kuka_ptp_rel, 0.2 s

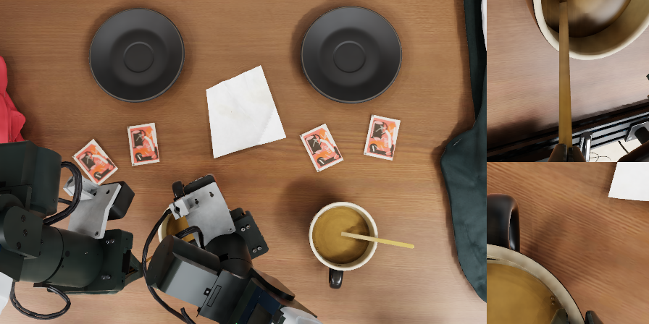R joints 62 110 65 -16 19 31, 251 113 58, 50 24 -83, 44 -90 1, 10. L joints 5 85 60 -82 20 5, 181 207 143, -23 -39 -89, 12 -92 37, 4. Camera 265 32 718, 10 7 -99, 1 -100 -6

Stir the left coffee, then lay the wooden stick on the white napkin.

R: GRIP(0.0)
L: PTP_REL {A1 -0.08, A2 -0.01, A3 -0.09, A4 0.01, A5 -0.03, A6 -0.29}
L: GRIP(0.0)
